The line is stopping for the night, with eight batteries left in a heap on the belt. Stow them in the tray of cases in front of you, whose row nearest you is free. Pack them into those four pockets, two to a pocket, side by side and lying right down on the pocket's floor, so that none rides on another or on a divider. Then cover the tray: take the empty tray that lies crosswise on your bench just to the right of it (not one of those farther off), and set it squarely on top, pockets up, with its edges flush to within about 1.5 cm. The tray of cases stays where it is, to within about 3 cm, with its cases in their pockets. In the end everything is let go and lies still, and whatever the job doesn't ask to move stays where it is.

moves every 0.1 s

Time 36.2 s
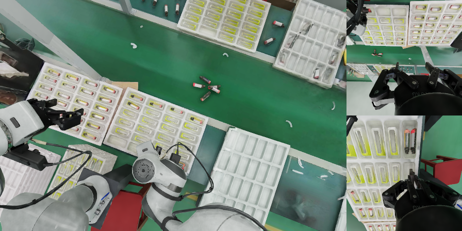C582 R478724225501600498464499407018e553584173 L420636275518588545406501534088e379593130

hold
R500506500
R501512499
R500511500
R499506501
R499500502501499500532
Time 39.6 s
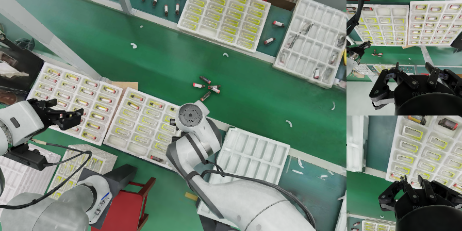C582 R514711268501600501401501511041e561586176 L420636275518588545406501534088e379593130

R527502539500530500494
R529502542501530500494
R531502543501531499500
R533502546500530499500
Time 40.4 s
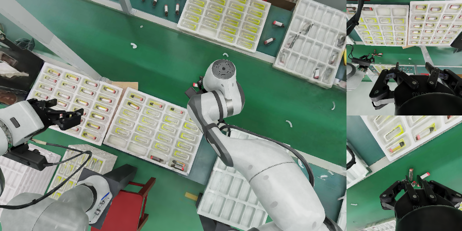C582 R539712301502600502435500576034e563603191 L420636275518588545406501534088e379593130

R514501521e497519511
R506501510e496510506
R500501504
R498501499
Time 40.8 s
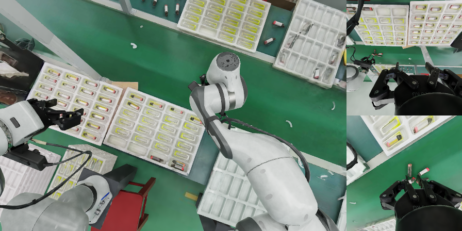C582 R542712306502600501436500577034e562608194 L420636275518588545406501534088e379593130

hold
hold
hold
hold
R500510500
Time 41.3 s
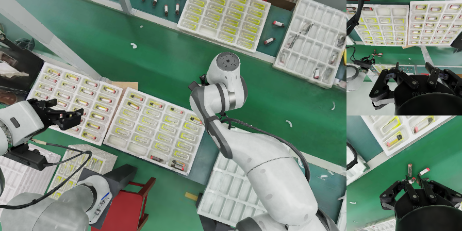C582 R543712306502600501436501577034e562608194 L420636275518588545406501534088e379593130

R499520499
R498534500500499501500
R498539500
R500535501
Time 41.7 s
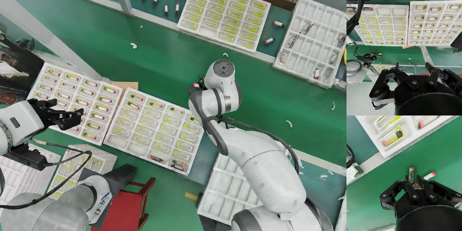C582 R542726305501600500436501577034e562613196 L420636275518588545406501534088e379593130

R500528502
R500518502
R500514502
R500507502
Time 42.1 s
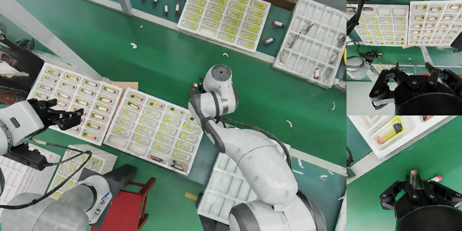C582 R542733305501600500436501576034e562617198 L420636275518588545406501534088e379593130

R500503502
R499500502500500500466
R500500501500500500466
R500501501500500500470
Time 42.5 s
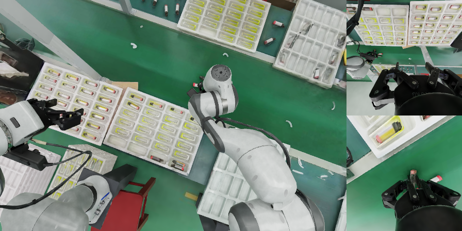C582 R542734305501600500436500576018e562618198 L420636275518588545406501534088e379593130

R500501500500500500479
R500500500500500500486
R500500500500500500486
R500490500500500500486
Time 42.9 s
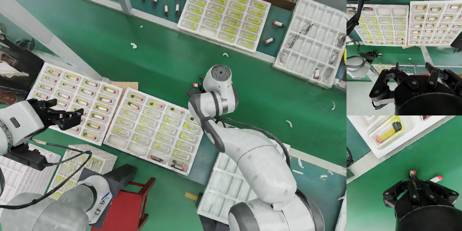C582 R542734305501600501436500576015e562617198 L420636275518588545406501534088e379593130

R499479500
R494459493499494500490
R488449484499489500490
R477457468499480501490
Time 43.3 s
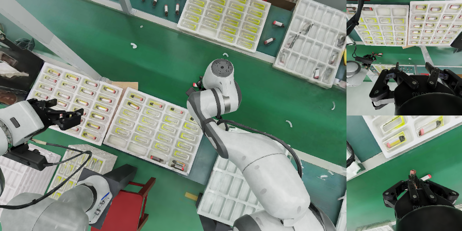C582 R540720304501600501430501571015e561609195 L420636275518588545406501534088e379593130

R469472456499472500490
R466491452499469500490
R468496457500469501490
R472500460500468501490
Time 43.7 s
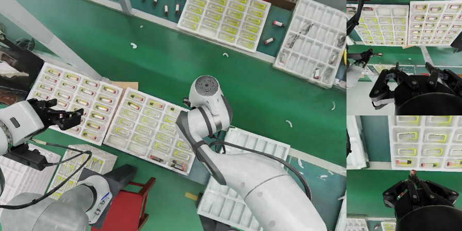C582 R526713286501600499406502533015e561595185 L420636275518588545406501534088e379593130

R474500462500468501490
R474499462499468500490
R474499463499468500490
R474499464500469501490
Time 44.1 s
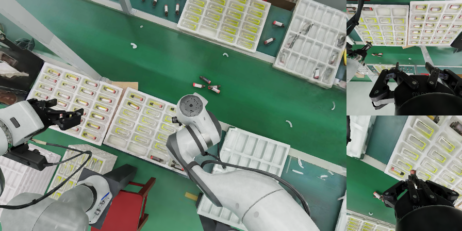C582 R514713271502600499401501485015e560589179 L420636275518588545406501534088e379593130

R474500464500469501490
R474499463500468500490
R473499463499468500490
R471499460499469501490
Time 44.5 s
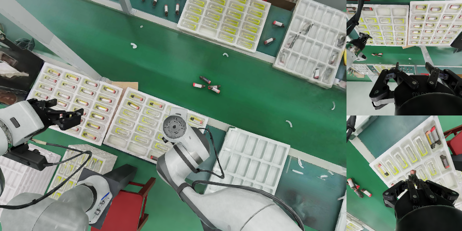C582 R501713254502600498423500437015e559584174 L420636275518588545406501534088e379593130

R471500459499469501490
R468502455500469500490
R465505452500470500490
R469513458500479500490
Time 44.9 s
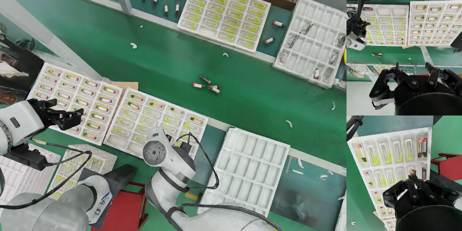C582 R486715236502600498457499410015e556582170 L420636275518588545406501534088e379593130

R475519466500487501490
R487522482500494500490e489506505
R494521491e490507506
R500511499
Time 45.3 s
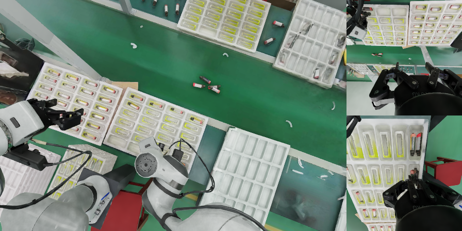C582 R481723228502600498465499407015e552584172 L420636275518588545406501534088e379593130

R499503500
hold
hold
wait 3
R501505499
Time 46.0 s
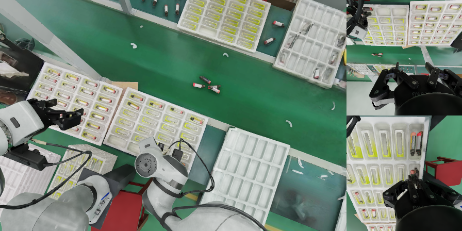C582 R481724228502600498465499406014e552584172 L420636275518588545406501534088e379593130

R501511499
R500511500
R499506501
R499500501501500501516
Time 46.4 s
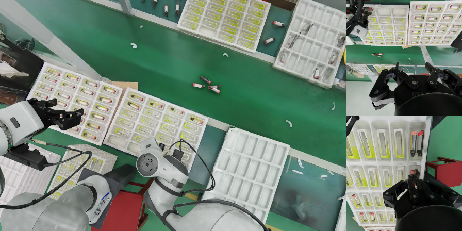C582 R481727228502600498465499406014e552586174 L420636275518588545406501534088e379593130

R499500500501500501516
R500500500500500500516
R500500500500501500508
R500487501
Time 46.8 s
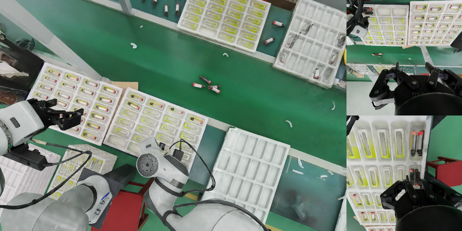C582 R481726228502600499464499407030e552585173 L420636275518588545406501534088e379593130

R500475501
R510464516500499500500
R520464531500498500500
R528478548501497501500
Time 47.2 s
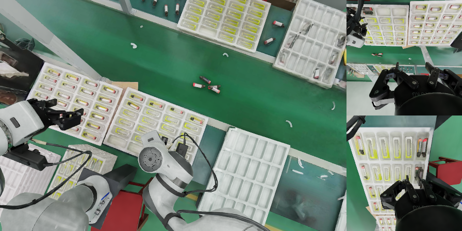C582 R487713238502600500466501406030e556581169 L420636275518588545406501534088e379593130

R530490553501496501500
R529499554502496501500
R530501556503496500500
R530501556503495500500
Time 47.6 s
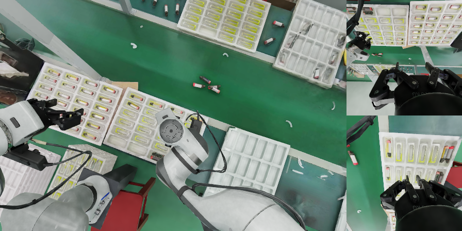C582 R500711261501600504471504404030e561585175 L420636275518588545406501534088e379593130

R529502555503495500500
R530502557503496501500
R530503556503495501500
R530502556503495501500
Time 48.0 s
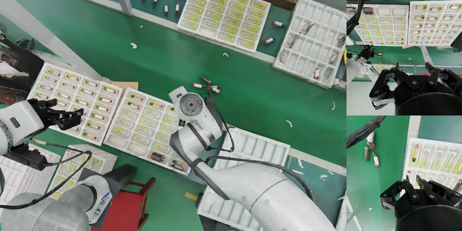C582 R511712281499600509477508403030e565592183 L420636275518588545406501534088e379593130

R530501557502496500500
R530501557502496500500
R529502556502496501500
R525502549502497501500
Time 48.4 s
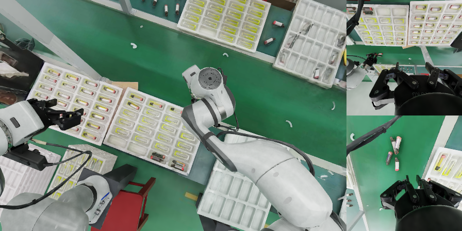C582 R526712307498599513483513402030e569606193 L420636275518588545406501534088e379593130

R523502543
R515500531
R510500523
R504501511
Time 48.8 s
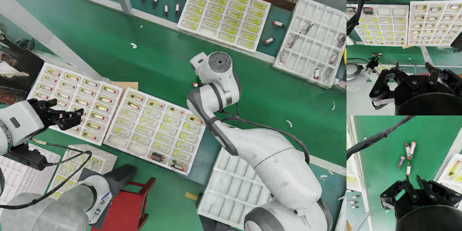C582 R532713318498599514484513402030e569616198 L420636275518588545406501534088e379593130

R501501504
hold
hold
hold
hold
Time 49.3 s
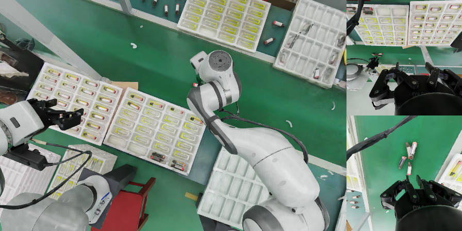C582 R532713319498599513484513402030e568617199 L420636275518588545406501534088e379593130

hold
hold
R501509501
R503519503
R503532506500502500500
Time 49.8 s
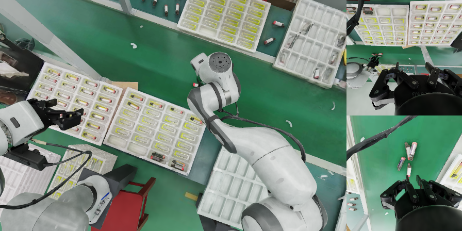C582 R533716319498599513484512402030e569619199 L420636275518588545406501534088e379593130

R503537508
R501533507
R500526507
R500517505
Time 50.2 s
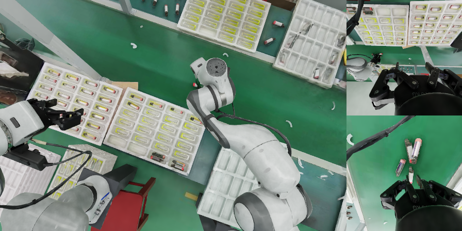C582 R533731321498599513482512402030e567629202 L420636275518588545406501534088e379593130

R500513504
R500506503
R501502503
R500500502501501499470
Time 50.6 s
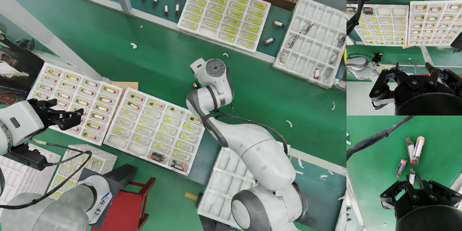C582 R533733322498599513482512402029e566632203 L420636275518588545406501534088e379593130

R500501500501501499470
R500501500500500500473
R501500500500500500481
R501500500500500500482
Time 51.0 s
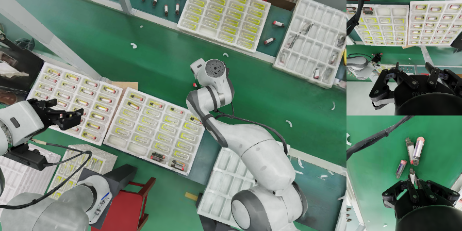C582 R534733322498599513482513402019e566632203 L420636275518588545406501534088e379593130

R499500500500500500482
hold
hold
hold
R500490499
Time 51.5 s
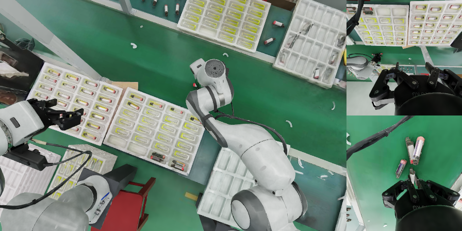C582 R533733322498599513482513402019e566630202 L420636275518588545406501534088e379593130

R500479498
R496461488
R491452479
R476461464498502500490
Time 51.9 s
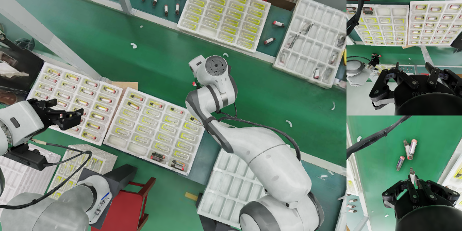C582 R530718317499599513481513403019e567618199 L420636275518588545406501534088e379593130

R466474456498503501490
R458491452498502501490
R458496453498503501490
R459500453498504501490
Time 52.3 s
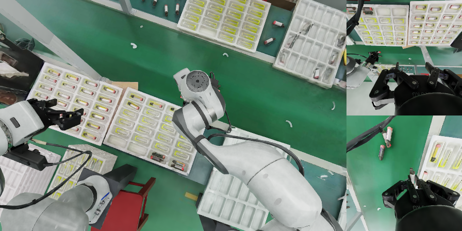C582 R513713298498599510477509403019e565604192 L420636275518588545406501534088e379593130

R457501454498503501490
R458500453498503501490
R459500454497504501490
R459500454498504501490
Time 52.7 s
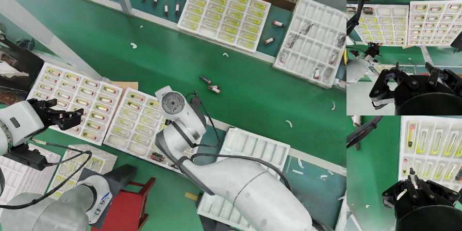C582 R494713279497600506473505404019e559597186 L420636275518588545406501534088e379593130

R459500454498504500490e481486484
R458500454498504500490
R458499455498503501490
R459500456498503501490
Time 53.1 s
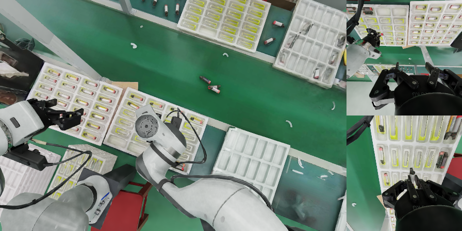C582 R476713259497600504469502405019e551593181 L420636275518588545406501534088e379593130

R460501456498504501490
R458503455498503500490
R458506456498502500490
R468514464
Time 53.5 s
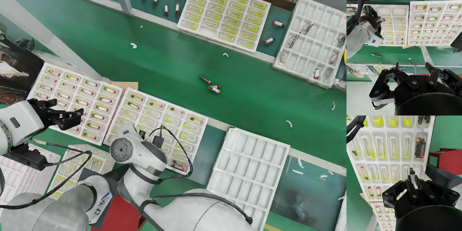C582 R458715241496600501466499406019e544592178 L420636275518588545406501534088e379593130

R474520472499502501490
R486523486
R494521495
R500511501
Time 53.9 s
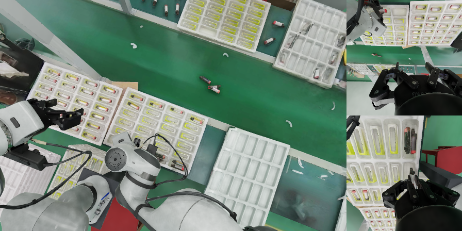C582 R452723234496600500464498407018e540595179 L420636275518588545406501534088e379593130

R500503502
R500498501
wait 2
R502500500
hold
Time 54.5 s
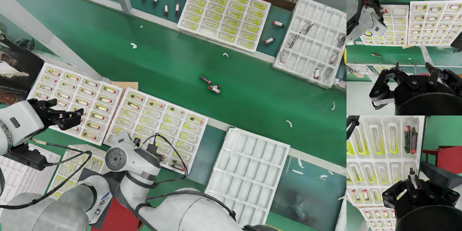C582 R452724235495600500464499407018e540596179 L420636275518588545406501534088e379593130

hold
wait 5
R499505500
R499510500
R498509500
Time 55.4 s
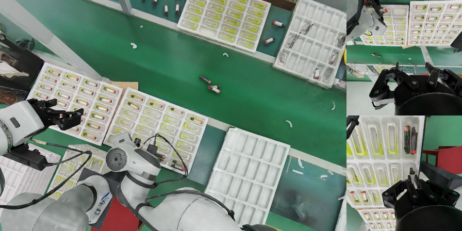C582 R452726234496600500464498407018e539596179 L420636275518588545406501534088e379593130

R498505501
R499500502501500500532
R500500501501500499532
R500502500500500499531
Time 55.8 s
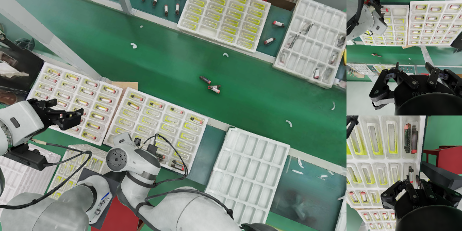C582 R452726234496600501464499407027e539597179 L420636275518588545406501534088e379593130

R499503498500500500523
R499505498500500500514
R498506498500500500505
R498508498
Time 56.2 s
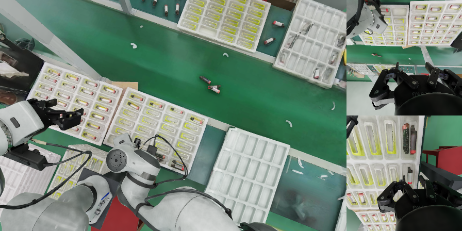C582 R452728233496600500464499407050e538597179 L420636275518588545406501534088e379593130

R497508497
R496506493
R495504490
R496501492
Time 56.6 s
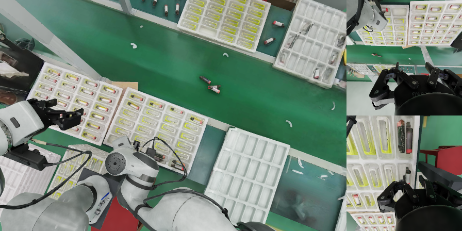C582 R450730230496600500464499407050e537598179 L420636275518588545406501534088e379593130

R498500495
R500498499
R501497500
R501485500
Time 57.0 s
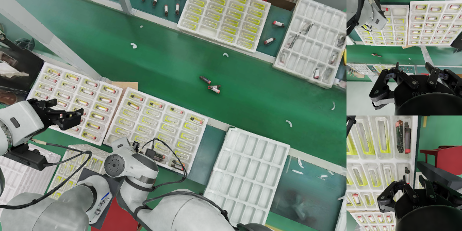C582 R450729230496600501464499407050e538596178 L420636275518588545406501534088e379593130

R501473500
R514461511500501500500
R526458523501501500500
R540472538502502500500
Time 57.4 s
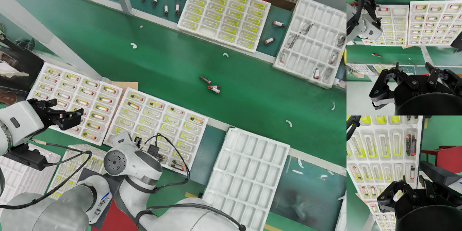C582 R457713237496600503462501407050e543590175 L420636275518588545406501534088e379593130

R543485541502502500500
R544497543502502501495
R545498546503503501495
R545500546504503501494
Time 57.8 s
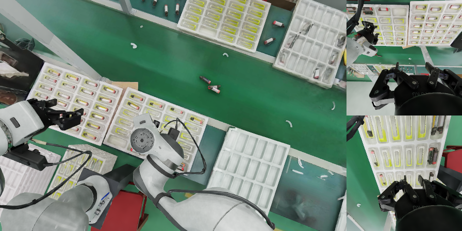C582 R476711256496600507458505409045e552588176 L420636275518588545406501534088e379593130

R544501545504503500500
R544502546504503500500
R544502548504503500500
R543502548505504501500
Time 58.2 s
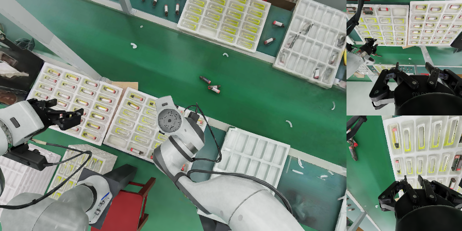C582 R493711273496599513454509412042e557590180 L420636275518588545406501534088e379593130

R544502547505504501495
R544503547504503500493
R544502548504503500495
R544502548504503500500
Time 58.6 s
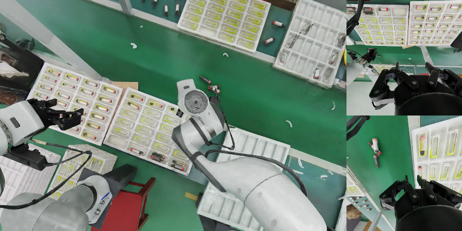C582 R515711295496598520448516416036e563596186 L420636275518588545406501534088e379593130

R544502547504503500500
R544502548503503501500
R543503548503502501500
R539503542
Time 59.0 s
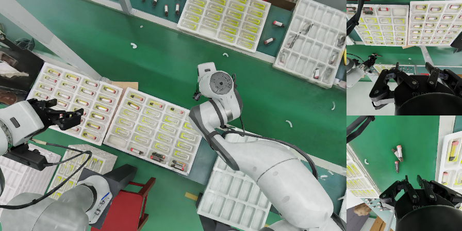C582 R534712314496597526445519419036e569604192 L420636275518588545406501534088e379593130

R534502537501501500500
R522501527e500521511
R516501520
R506501508
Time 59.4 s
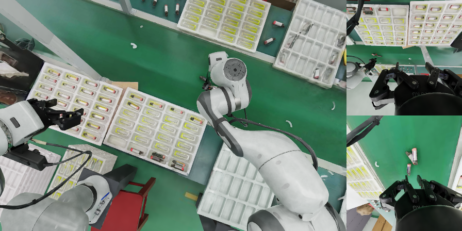C582 R543712324497596526444520419036e570612196 L420636275518588545406501534088e379593130

R502501503
hold
hold
R501511501
R502521503
